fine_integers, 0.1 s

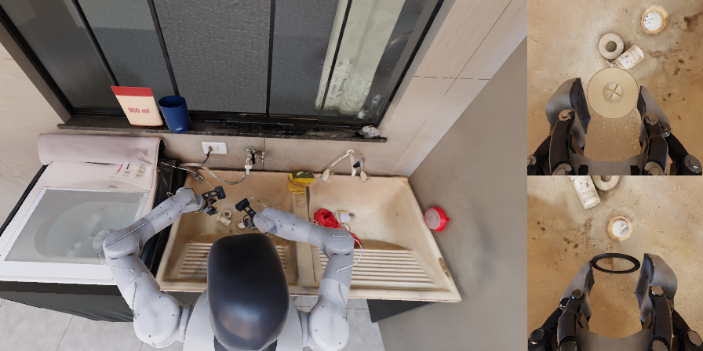R 511 34 173, 43 41 -80, 68 -73 -2, 49. L 562 214 200, 36 -37 -86, -86 -48 -15, 55. Camera -86 -35 1292, 63 -1 -78, 3 -100 3
51088,3369,17331,-25848,-10053,-8403,4907,56231,21430,19960,24795,-15238,7740,5482

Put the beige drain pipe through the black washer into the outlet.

51686,3899,14639,-26271,-9971,-8021,4188,56232,21429,19961,24784,-15233,7766,3994
